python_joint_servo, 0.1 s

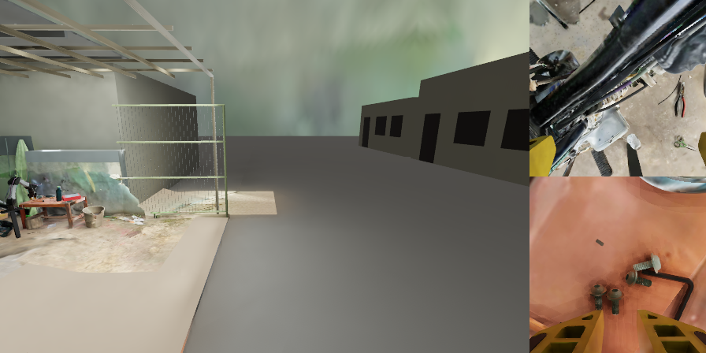R joints -53 112 72 -29 -10 -27, 282 -634 38, 35 -18 -92, -41 -91 2, 21. L joints 14 78 97 -84 6 10, 273 359 305, 43 0 -90, 3 -100 1, 94. Camera -4521 732 1173, 48 -85 -22, -87 -49 0
right.servo_j([-0.918, 1.953, 1.252, -0.501, -0.173, -0.472])
right.gripper.move(0.021)
left.servo_j([0.237, 1.358, 1.689, -1.466, 0.097, 0.182])
left.gripper.move(0.094)

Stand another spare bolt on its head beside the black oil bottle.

right.servo_j([-0.915, 1.953, 1.253, -0.492, -0.174, -0.474])
right.gripper.move(0.022)
